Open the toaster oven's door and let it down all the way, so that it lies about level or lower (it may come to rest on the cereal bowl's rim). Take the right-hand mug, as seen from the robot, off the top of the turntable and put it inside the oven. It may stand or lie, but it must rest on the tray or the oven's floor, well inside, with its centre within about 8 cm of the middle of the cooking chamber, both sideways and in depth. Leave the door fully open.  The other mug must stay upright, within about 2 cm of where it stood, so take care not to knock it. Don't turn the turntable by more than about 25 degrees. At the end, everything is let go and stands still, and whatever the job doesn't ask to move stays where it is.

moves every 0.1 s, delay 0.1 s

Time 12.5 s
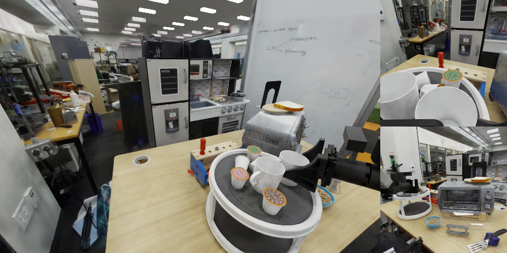C526 R575577337427516566567500574074

hold
hold
R500501500500499500476
R500501500500499500476
R500502500500499499484
R500502500500499499484
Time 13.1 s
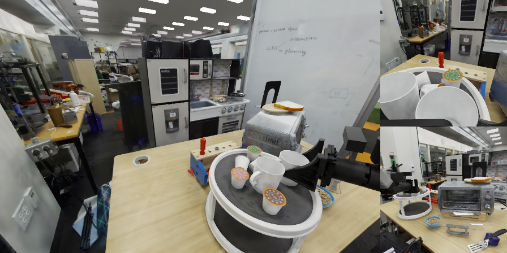C526 R575577337427515566567500574067

R500501500500499499484
R503487499
R505473499
R511461498
R515448500503499503490
R525448507505500505490
R533454510506501505490
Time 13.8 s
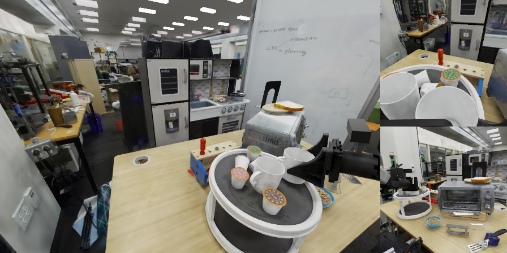C526 R578571336427522565567501574067

R548472512504502503490
R558486512503501502490
R565503511501500500490
R565516510500499498490
R560524510500498498490
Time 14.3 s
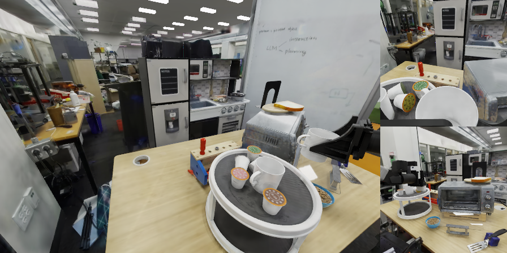C526 R600562346432515572573502568067

R556525510501497499490
R552531513501497499490
R549542514498497498490
R546552514496496497490
R545552513496497498490
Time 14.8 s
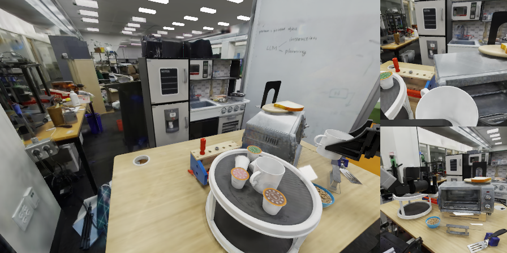C526 R628572360437513577578501563067

R539546513497497498490
R533539514498497499490
R522529522500496499490
R515519531502496499490
R504512538504497499490
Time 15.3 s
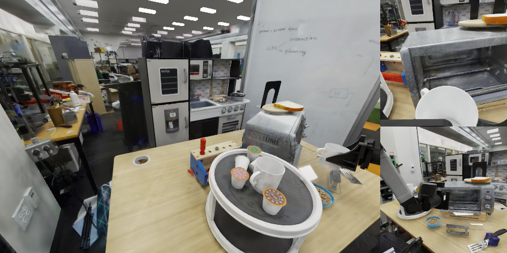C526 R641589368438517577578505562067

R497509541504498499490
R493507536503498499490
R491505530
R493502516
R495501506
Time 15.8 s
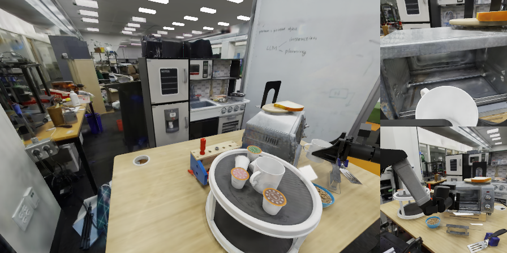C526 R640593384437515576577502564067

hold
hold
hold
R491501511
R482501521
R475501529
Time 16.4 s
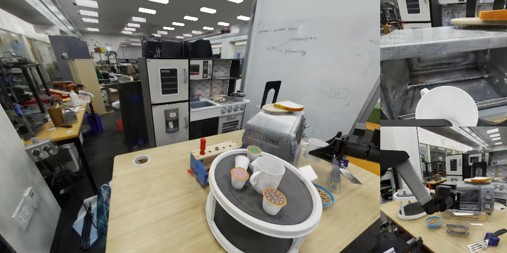C526 R637594387436515575576502564067

R473501530
R474502532
R476501533
R477502532499503500490
R478502530499503501490
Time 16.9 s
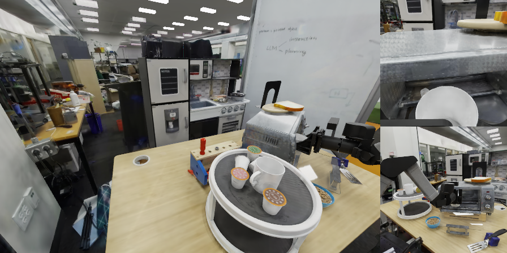C526 R626594399435515574575501566067

R485507525499503501490
R492513519499503501490
R500519513498503501490
R503523510498502501490
R504522508
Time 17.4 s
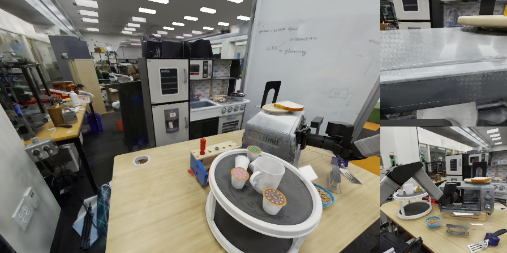C526 R620599408436516575576501565067

R504518508
R503509506
R502504503
R502504501499501501514
R502504501499501501509
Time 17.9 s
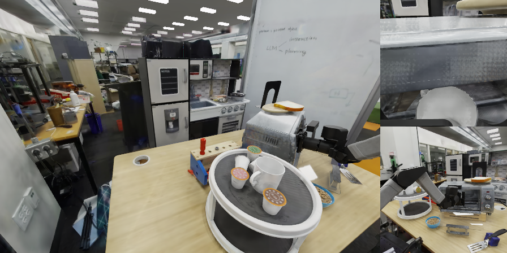C526 R620603409436516575576501565067

R502504501499501501507
R502504500
R502504500
R502503500
R502502500
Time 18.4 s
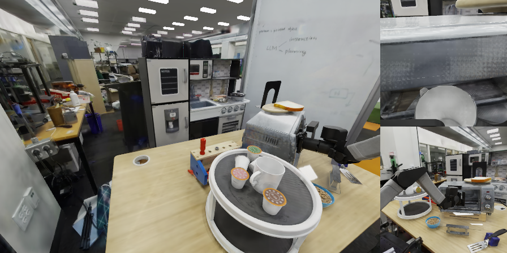C526 R620604409436516575576502565073

R502501500
R502500500
R502501500
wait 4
R505493495
R509487491
R513481484
R516471479
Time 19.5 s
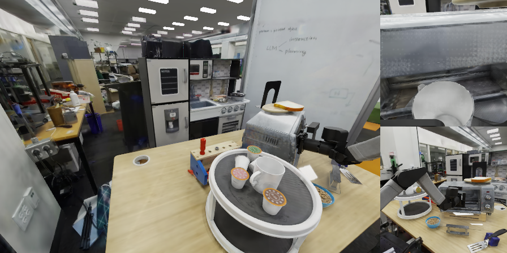C526 R622607407437519576578504563073

R521457472504499500500
R526453465504498500500
R530458458503497499500
R531465454503496498500
R528471454502495497500
